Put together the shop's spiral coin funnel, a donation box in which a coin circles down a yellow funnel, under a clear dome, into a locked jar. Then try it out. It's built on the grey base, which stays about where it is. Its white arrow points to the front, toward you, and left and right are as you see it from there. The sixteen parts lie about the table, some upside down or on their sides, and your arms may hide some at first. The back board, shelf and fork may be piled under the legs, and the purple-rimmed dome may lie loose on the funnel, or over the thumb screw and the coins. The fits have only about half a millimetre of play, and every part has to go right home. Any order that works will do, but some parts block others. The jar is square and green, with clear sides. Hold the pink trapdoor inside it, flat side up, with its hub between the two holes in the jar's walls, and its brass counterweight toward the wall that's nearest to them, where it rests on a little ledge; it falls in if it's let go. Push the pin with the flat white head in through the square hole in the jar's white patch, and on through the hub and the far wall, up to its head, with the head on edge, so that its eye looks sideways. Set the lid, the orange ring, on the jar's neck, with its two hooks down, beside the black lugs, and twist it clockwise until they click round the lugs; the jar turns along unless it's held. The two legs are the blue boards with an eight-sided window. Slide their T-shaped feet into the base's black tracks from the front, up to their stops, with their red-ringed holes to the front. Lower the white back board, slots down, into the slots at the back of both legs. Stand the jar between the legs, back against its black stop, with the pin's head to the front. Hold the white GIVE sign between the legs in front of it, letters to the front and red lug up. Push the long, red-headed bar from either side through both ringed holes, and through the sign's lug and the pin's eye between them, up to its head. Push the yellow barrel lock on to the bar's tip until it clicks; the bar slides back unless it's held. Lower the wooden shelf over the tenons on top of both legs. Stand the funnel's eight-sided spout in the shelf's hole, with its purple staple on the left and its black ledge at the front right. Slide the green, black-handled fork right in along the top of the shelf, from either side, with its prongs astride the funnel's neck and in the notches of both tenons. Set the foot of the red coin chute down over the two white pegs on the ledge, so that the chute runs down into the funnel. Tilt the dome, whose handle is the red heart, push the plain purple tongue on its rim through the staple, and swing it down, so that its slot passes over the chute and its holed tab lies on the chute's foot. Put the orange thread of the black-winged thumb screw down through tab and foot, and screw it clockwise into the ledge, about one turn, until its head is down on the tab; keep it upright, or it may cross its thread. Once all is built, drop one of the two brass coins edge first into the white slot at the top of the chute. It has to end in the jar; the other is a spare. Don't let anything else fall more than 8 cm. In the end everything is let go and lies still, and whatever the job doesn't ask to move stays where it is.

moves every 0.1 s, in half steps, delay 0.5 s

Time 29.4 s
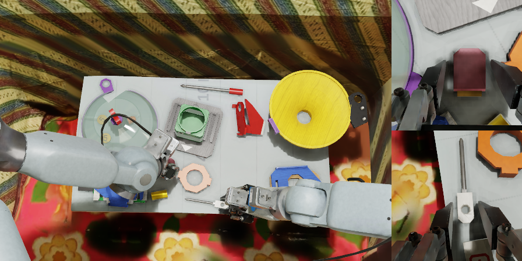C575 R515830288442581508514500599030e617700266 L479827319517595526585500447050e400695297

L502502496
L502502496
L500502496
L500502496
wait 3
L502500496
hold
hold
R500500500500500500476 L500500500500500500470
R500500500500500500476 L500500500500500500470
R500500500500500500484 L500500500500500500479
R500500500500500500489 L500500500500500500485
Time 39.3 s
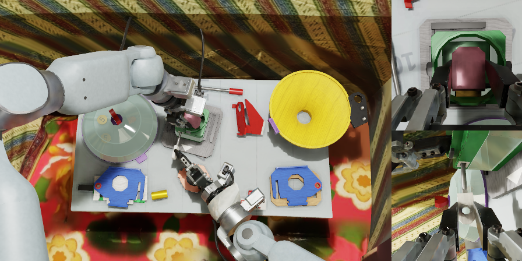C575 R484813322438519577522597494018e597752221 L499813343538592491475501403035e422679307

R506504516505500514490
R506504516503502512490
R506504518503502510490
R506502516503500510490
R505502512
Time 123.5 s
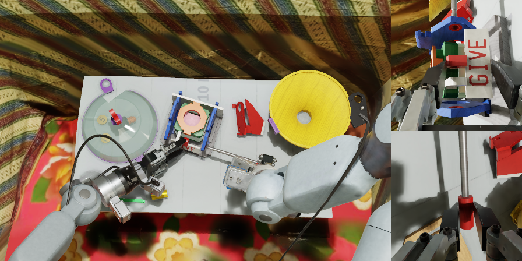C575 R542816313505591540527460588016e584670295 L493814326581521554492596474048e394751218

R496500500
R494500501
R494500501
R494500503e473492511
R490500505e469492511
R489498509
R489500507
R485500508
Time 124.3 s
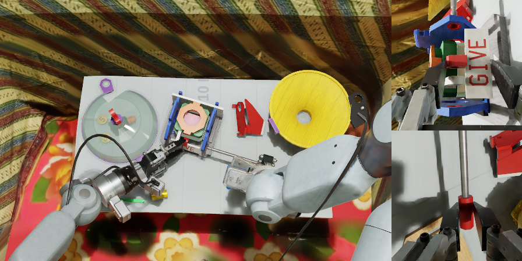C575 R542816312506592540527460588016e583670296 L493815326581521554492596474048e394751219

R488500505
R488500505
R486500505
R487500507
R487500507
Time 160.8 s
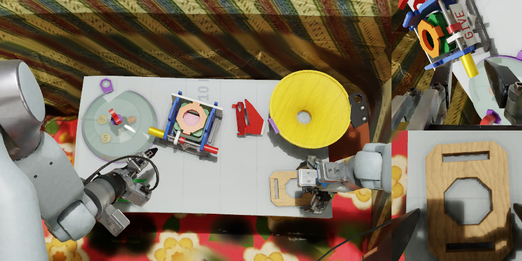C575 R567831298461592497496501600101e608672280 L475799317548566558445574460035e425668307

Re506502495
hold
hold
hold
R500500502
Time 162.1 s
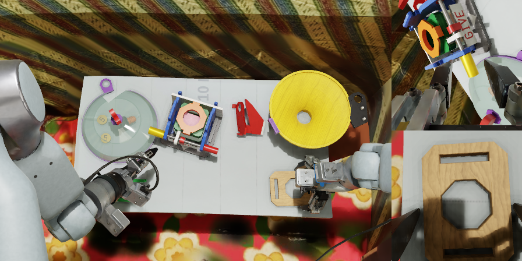C575 R566832299461592497496501600101e608674280 L475799317548566558445574460035e425668307

R500500502500500500485
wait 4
R500472500
R500446500
R491422507502502500490
R479414510502504500490
R458398520504508500490e524430454
R448388525506510499490e523428448
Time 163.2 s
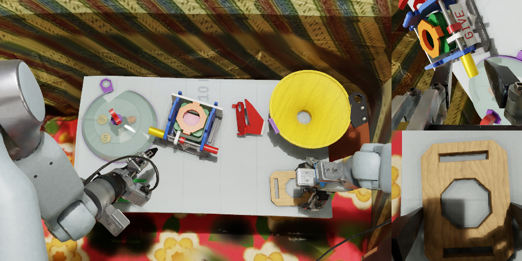C575 R566832299461592498496501600092e608673279 L475799318548566558445574460035e425668307

R431384533508510501490
R429390535508510499490
R423404538506508499490
R418412542506508499490e489468493
R410428549504510500490e483484510
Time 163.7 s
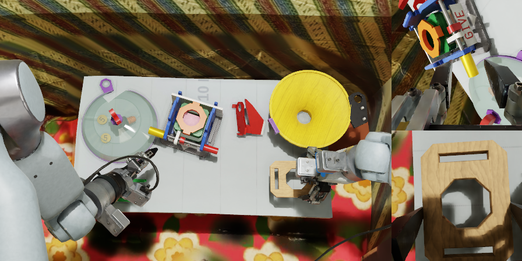C575 R562811303463593502501499600092e611658272 L475799318548566558445574460035e425668307

R399440554502510502490
R391456561502508502490
R390468567502510502490
R396492564500510502490e444526564
R403510562498510502490e442538564
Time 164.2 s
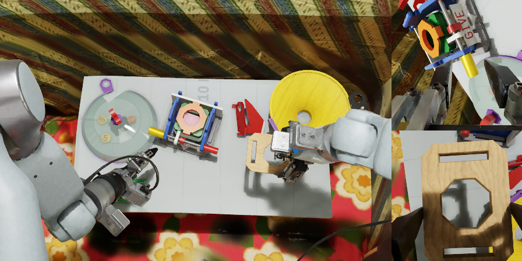C575 R544787313465593510512494599092e610645268 L475799318548566558445574460035e425668307

R417540554496510502490
R423556552496508502490
R432580547492508503490
R434592547492508503490
R457580534496508502490
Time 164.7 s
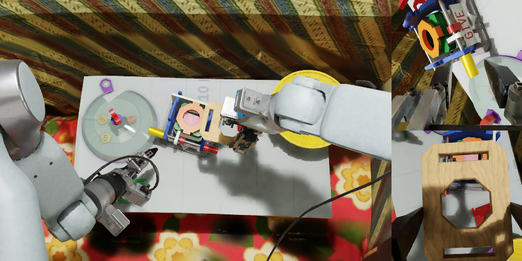C575 R517780328464592513522494597092e597647280 L475799318548566558445574460035e425668307

R478558520
R495528511
R498510504
R502500504
hold
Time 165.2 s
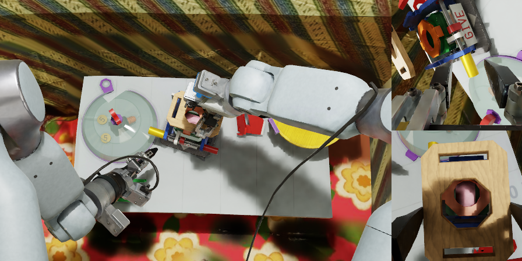C575 R499797339463592511528500596092e581662295 L475799318548566558445574460035e425668307

hold
hold
R500504500
R500506500
R500510500
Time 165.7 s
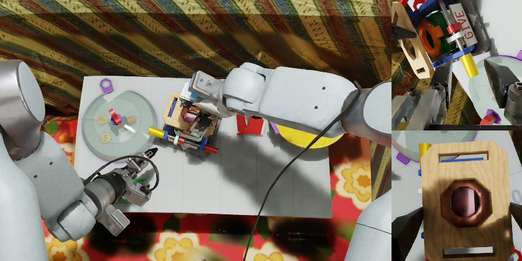C575 R497802340462592512530500595092e578668297 L475799318548566558445574460035e425668307

R498510500
R500510500
R500510500
R502512502
R502514500
R502514500
R500514500
R502514502e506520499
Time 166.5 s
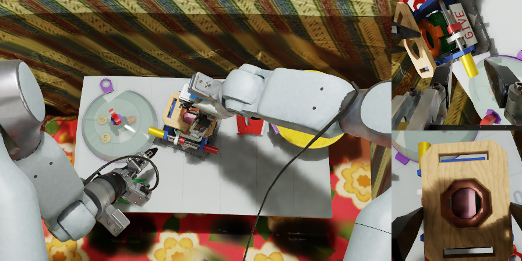C575 R496804340462592512530500595092e578669298 L475799318548566558445574460035e425668307

R502514502e508522499
R500514502
R500512502
R500508502
hold
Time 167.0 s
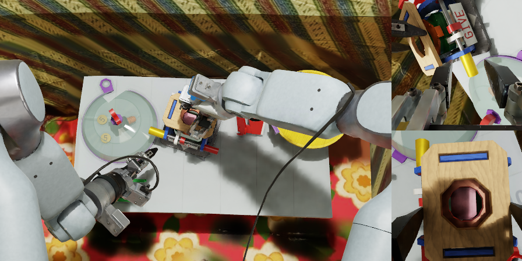C575 R496807341462592512529500596092e577671298 L475799318548566558445574460035e425668307

hold
hold
R500500500500498500514
R500500500500500500510
R502500500500500500509
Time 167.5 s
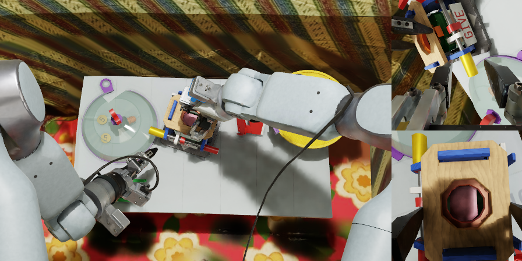C575 R497810341462592511530500595092e578674298 L475799318548566558445574460035e425668307

hold
hold
hold
hold
hold
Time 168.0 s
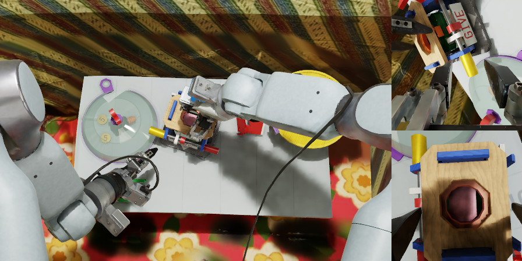C575 R497810341462592512529500596099e578674298 L475799318548566558445574460035e426666307

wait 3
R500470500 L519494508477518508500
R500440500 L536488515453534517500
R520428482502506504471 L542466542458542518500e553358463
R542438458505512508471 L536470541460540518500e513408465
R565460427503514508478 L546470544473536513500
R568470415501514510494 L555472547489536509500
R585484401501516510500 L558482535503536506500e504498500
R596492392503516510500 L562484536516536502500e482506502
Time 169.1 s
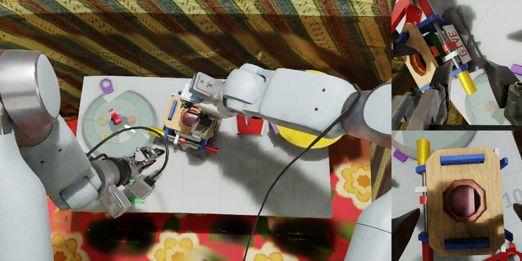C575 R498802341462592512530500595097e581670296 L480800316550581532434559454035e435652305

R605504379501516510500 L573484531532534495500
R607510377501516512500e623532343 L581486526543534490500
R598520390503518510500e605544339 L584492514553534485500e487532513
R583526404501518510500 L586496512561532482500e474556523
R574536412501518512500 L589502509552522477500
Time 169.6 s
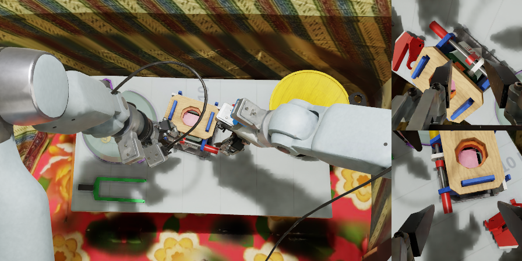C575 R517794325458588522543498590072e606664278 L491795323545589503415544472035e440641301

R580546418503520512500 L591508507542514476500
R549532447501512506500e521530404 L582518514528502477500e483604528
R518514480498506502500e506514463 L580524516516494476500e466618521
R501498506 L579530525499478470500
L583538522487468467500
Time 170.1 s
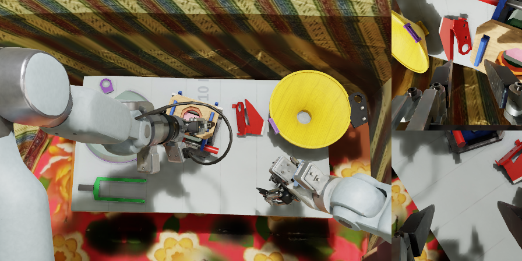C575 R542798299454583532556499583072e631670244 L511791332559576529419555521035e438649304

L587546526476458464500
L593552529470454459500e480672480
L558532518481472474500e480616480
L515514509493488493500
L501498506
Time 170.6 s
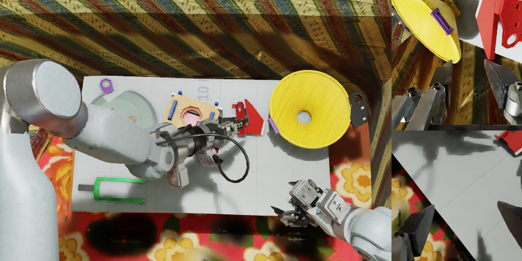C575 R549802291453581536562501579072e635675227 L531796337570555545431567526035e435675309

hold
hold
hold
hold
L506502501
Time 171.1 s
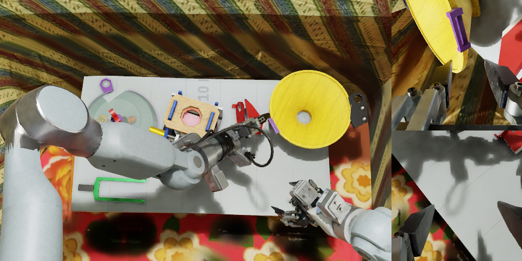C575 R550803291453581536562501579072e635675227 L545803342569548554443582500035e432700307

L509504505
L509506507
L507508505e489524491
L509510505e485530489
L505508508
L505506510
L507508509
L509508505e493524491
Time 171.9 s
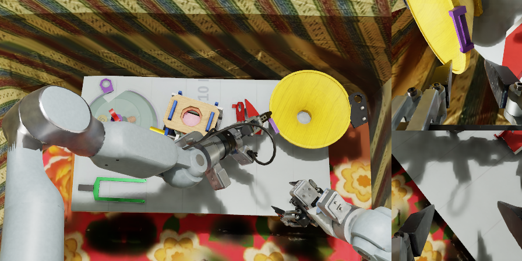C575 R550803291453581536562500579072e635675227 L546803343569548554443582500035e433700307

L509508505e487528489
L505508508
L505508510
L507508507
L509508505e495522490
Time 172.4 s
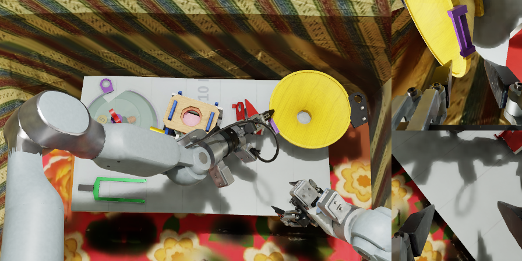C575 R550803291453581536562500579072e635675227 L548805345569548554443582500035e432704306

L509508505e491526489
L505508508
L505508510
L507508507
L509508505e495522490
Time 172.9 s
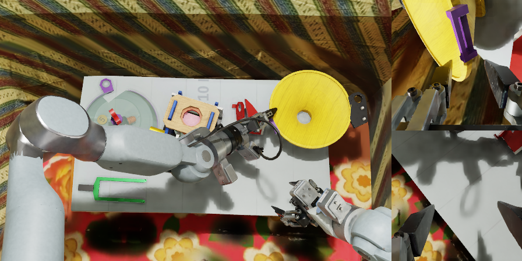C575 R550803291453581536562500579072e635675227 L550806347569548554443582500035e432708305

L509508505e493526487
L503508508
L501506506
L498504502
hold
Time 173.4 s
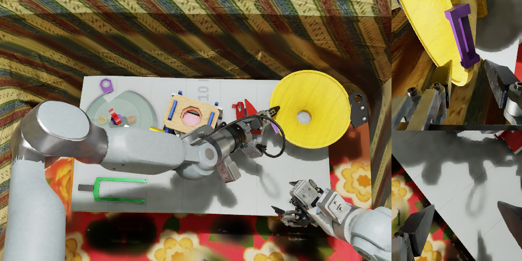C575 R550803291453581536562500579072e635675227 L552807348569548554443582500035e432712303

hold
hold
hold
hold
hold
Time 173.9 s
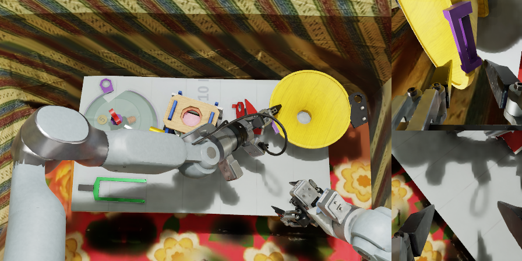C575 R550803291453581536562500579072e635675227 L553808350569548554443582499035e431715302

hold
L500500500500500498464
L500500500500500498464
L498500502500500500475
L500498502502500500488
L500498502502500500488
L500498502500500500488
hold
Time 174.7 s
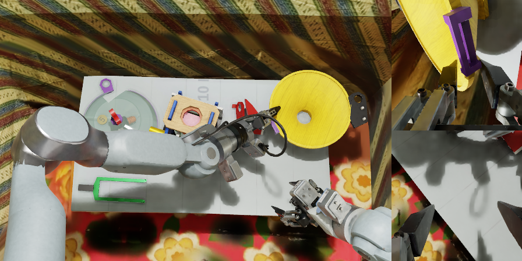C575 R550803291453581536562500579072e635675227 L553809349569548554444583499018e431715302

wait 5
L500484500
L500470496
L501458494
L505454491e476490500
L505468493e480498496
L506480497
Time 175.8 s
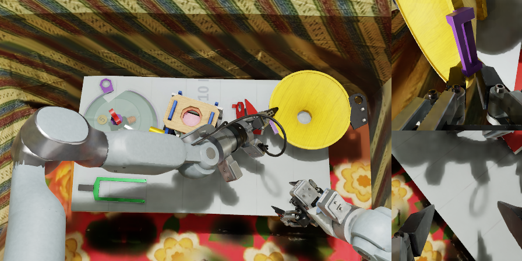C575 R550803291453581536562500579072e635675227 L553809349569548554443582499012e431715302

L506492497
L504492500
L504492502
L506492501
L506492501
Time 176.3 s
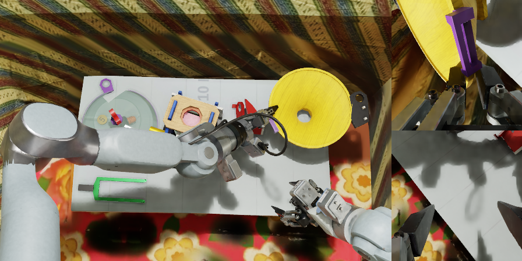C575 R550803291453581536562500579072e635675227 L552802348569549554443582499012e427713302

L506492501
L506492501
L506492501
L504494500
L504496500
hold
L502496500
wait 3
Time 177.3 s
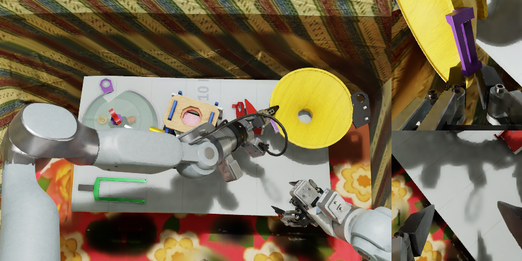C575 R550803291453581536562500579072e635675227 L553802348569548554443582499012e427712302

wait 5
R494502503495512507500 L499472492
R486504503489524513500 L498444480
R488504501493516511500 L502452482
R486504501493516511500 L496454480498504500490
R484506504489526515500 L482450484498506502490e455478496
R480506504490528517500 L467442493500512500490e435468490
R480506502488528517500 L457448496498516498490
R480506502488528517500 L446458507500518500490
R478506504490528519500 L443466512500518502490
R480508502488528519500e497520512 L437476512500518502490
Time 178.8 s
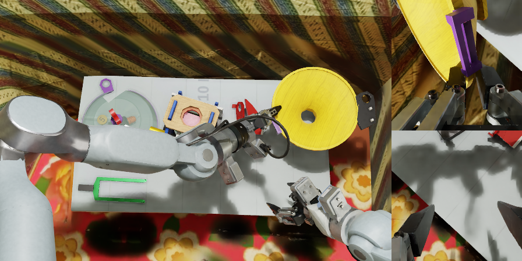C575 R547803292452578539574513566072e635676229 L552791344570548553443582500012e422706303

R480508502488528517500e497522510 L433478515500518502490
R480506504490528517500 L429484517498518502490
R478504502490526517500 L428484521500518502490
R484504500491516511500 L446492519500510502490
R484502500493516511500 L444496520498508502490
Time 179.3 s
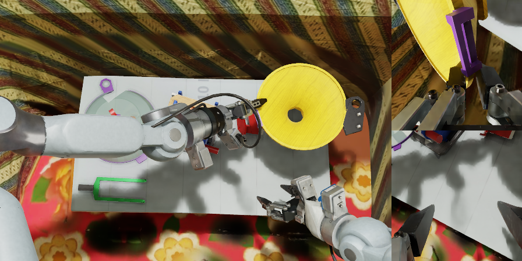C575 R541804293450575544585532541072e634678234 L540779345577548541444582509012e406695300

R482502502493520513500 L437492512498514500490
R482502498493518513500 L432494523500510502490
R482502500491518513500 L430496527500510502490
R480502502491520513500 L429496517498516500490
R480500502493516513500 L432500523498512502490
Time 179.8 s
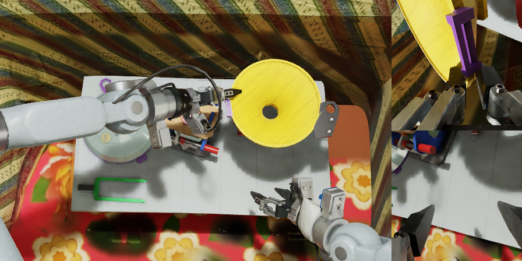C575 R538806294451572549587546518072e633682237 L526774347583549529446582517012e395687295

R478502500491520515500 L430502527500510502490
R480504502490524517500 L430500521500516502490
R482502500493516511500e498522500 L442506520498508502490
R482502500493518511500e498524498 L446508525498506502490
R478502502490526517500 L443508514498514500490
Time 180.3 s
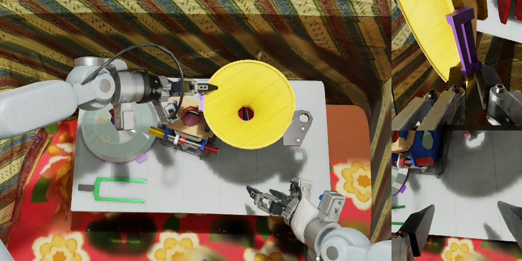C575 R535806295453571553583556499072e632686240 L510771349586549516449582524012e389682291

R474504501490526519500 L432516521498518502490
R476502502492522517500 L434520524498516502490e533498525
R482502500493516513500 L450520521498510502490e533494525
R488498501497508506500e501516490 L459524516500506504490
R492498499e503512486 L467522511500506502490
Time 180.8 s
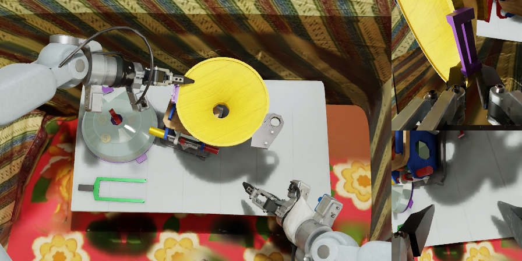C575 R532807297456570557573564478072e631691241 L497771352587549505452582531012e388681290

R496498498 L475522508498506500490
R496500498 L480520506
R498498498 L488520505e519496512
L494518501e519494512
L496518500
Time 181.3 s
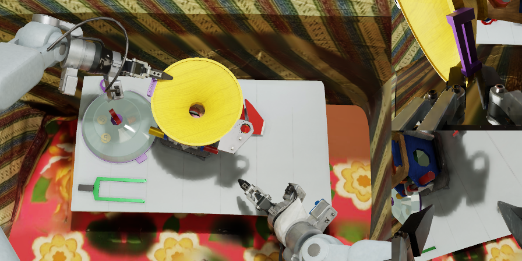C575 R528808297458569559562569464072e630696242 L485774355587549494456582537012e394681295

R496498498 L494514505
R496498498e503506488 L496516502
Re503508486 L496518500
L496512500e513498509
L498508500e511494507
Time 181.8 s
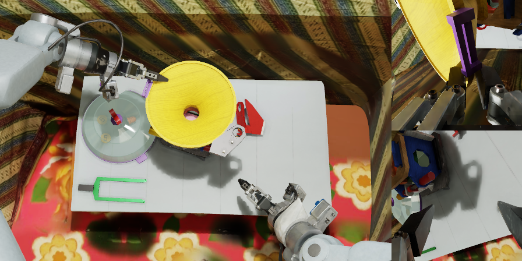C575 R528808297458569559562569463072e631697241 L482778355586549491457582538012e398682297

L498504502
L498500502
hold
hold
L496502502
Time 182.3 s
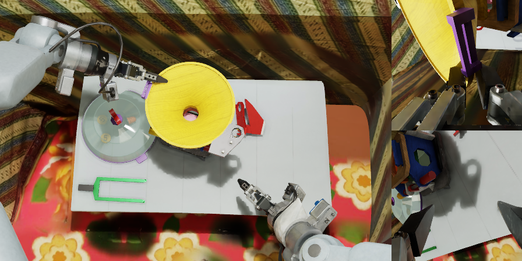C575 R528807297458569559562570464072e631697239 L482781355587549491457582538012e400683298

L496502502
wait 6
L502506500
L502510500
L502512500
L502512502498500500490
L502510502
L502510502e515500509
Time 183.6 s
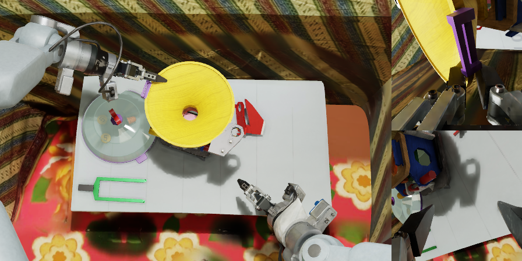C575 R528807297458569559562570464072e631697239 L482781356587549492457582537012e400683299

L502510502e515498509
L500512500
L498508502
L500510500
L500508500
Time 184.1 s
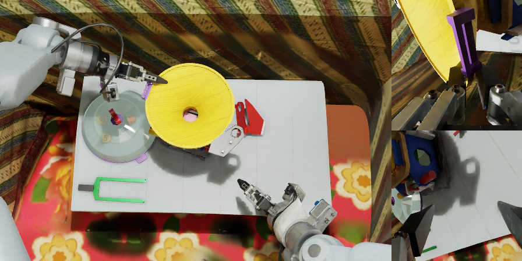C575 R528807297458569559562570464072e631697239 L482783356587549491457583536012e402685299

hold
hold
hold
L500502500500500500520
L500502500500500500520
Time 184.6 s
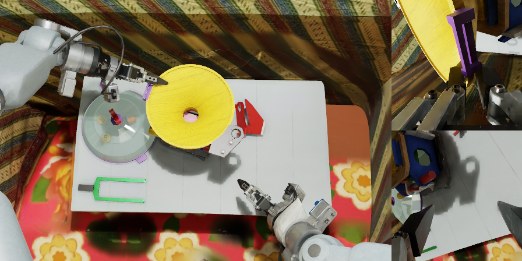C575 R528807297458569559562570464072e631697239 L482786356587549491457583536012e404686300

L500504500500500502517
L498506498500500502505
L500504498
L500504498
L500504498
L498504498
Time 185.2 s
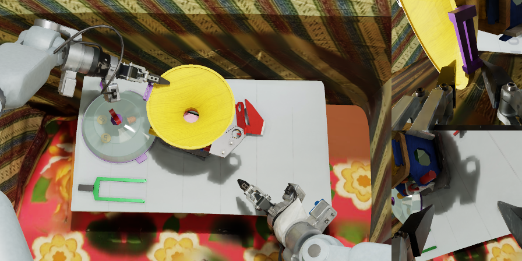C575 R528807297458569559562570464072e631697239 L482785356587549491457583536028e404686300

L498504498
L498504498
L498504498
L498504498
L500504498
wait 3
L474486501
L448472501
L434466504499492506500
L440468498495486511500
